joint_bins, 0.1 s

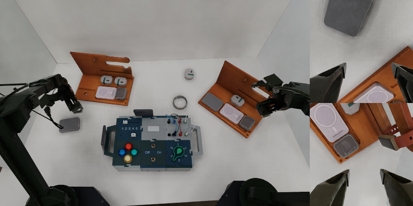R joints -19 -5 37 -7 44 -32, 303 -439 170, 15 -16 -98, 25 -95 19, 47. L joints 11 30 15 -7 44 -110, 417 352 68, 4 -3 -100, 84 54 2, 67. Camera -3 -1 871, 46 0 -89, -3 -100 -2

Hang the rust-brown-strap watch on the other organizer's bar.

129 127 128 126 127 145 173 130 127 131 129 128 138 255
